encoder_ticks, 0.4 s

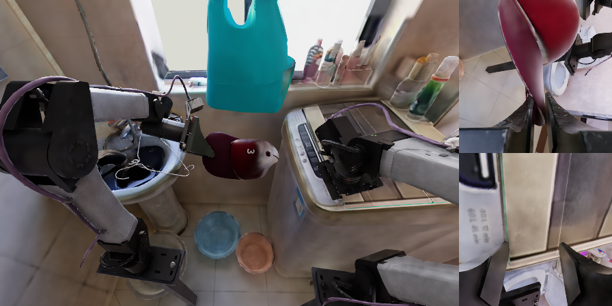R joints 23 67 42 -47 32 2, 220 -273 571, 45 -38 -81, 15 -86 49, 61. L joints 3 93 60 -47 69 24, 272 127 625, 10 -93 -35, -53 -35 77, 12. Camera -107 5 1034, 68 11 -73, 13 -99 -3
2312,2814,2529,1519,2413,2071,61,2076,3107,2730,1515,2837,2319,12

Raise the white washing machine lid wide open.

2247,2797,2672,1346,2484,2020,60,2076,3107,2730,1515,2837,2319,0
